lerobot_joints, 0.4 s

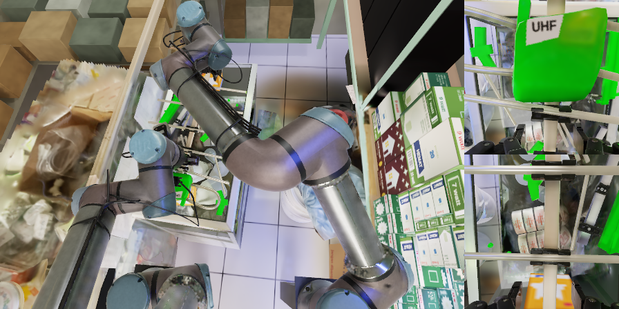R joints -51 -142 -44 -79 87 45, 753 154 138, 11 1 -99, 10 100 2, 59. L joints -78 -73 -138 -44 87 18, 401 193 154, 28 -1 -96, 10 99 2, 58. Camera 79 -42 984, 39 8 -92, 7 -100 -6
{"right_j1.pos": -51.1, "right_j2.pos": -142.1, "right_j3.pos": -44.2, "right_j4.pos": -79.0, "right_j5.pos": 86.9, "right_j6.pos": 45.0, "right_grip.pos": 67, "left_j1.pos": -77.7, "left_j2.pos": -72.8, "left_j3.pos": -137.8, "left_j4.pos": -44.1, "left_j5.pos": 86.5, "left_j6.pos": 18.1, "left_grip.pos": 66}

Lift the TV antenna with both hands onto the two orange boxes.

{"right_j1.pos": -51.3, "right_j2.pos": -136.5, "right_j3.pos": -44.3, "right_j4.pos": -84.2, "right_j5.pos": 86.6, "right_j6.pos": 44.8, "right_grip.pos": 100, "left_j1.pos": -77.1, "left_j2.pos": -65.1, "left_j3.pos": -131.5, "left_j4.pos": -58.0, "left_j5.pos": 86.3, "left_j6.pos": 18.7, "left_grip.pos": 100}
